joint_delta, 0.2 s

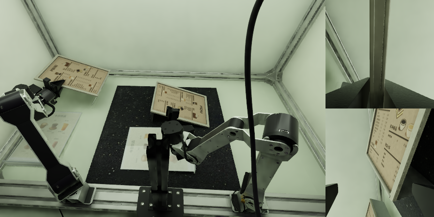R joints 63 100 33 48 48 113, 295 -10 134, 94 23 -24, -27 10 -96, 75. L joints 42 129 66 60 58 -71, 480 518 144, 96 -29 -4, -5 -29 96, 9. Camera -158 -11 684, 67 3 -74, 5 -100 0

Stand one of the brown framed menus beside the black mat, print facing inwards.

R485584491637495495501 L494458499411472646491
